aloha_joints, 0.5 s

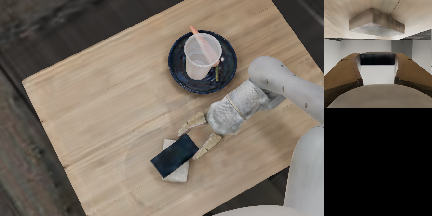R joints -30 55 27 84 43 77 49, 394 -174 83, -16 92 -35, -98 -18 -1, 55. Camera 178 14 1238, 28 -14 -95, -45 -89 0
[-0.530, 0.954, 0.473, 1.461, 0.746, 1.343, 0.848, 0.43]

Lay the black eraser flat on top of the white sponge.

[-0.531, 1.015, 0.465, 1.445, 0.735, 1.322, 0.820, 0.35]
